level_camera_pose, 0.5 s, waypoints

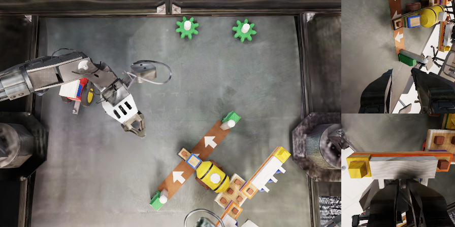R 144 732 -228, 1 100 0, 61 -1 79, 8. L -80 683 44, 45 72 -52, 49 -69 -54, 29. Camera 861, 0 99 12, 100 1 0
R536683193501600500561499579008 L480671261545572448549431446029

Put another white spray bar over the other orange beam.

R536685193502600500562499579000 L480671261545572448549431446030
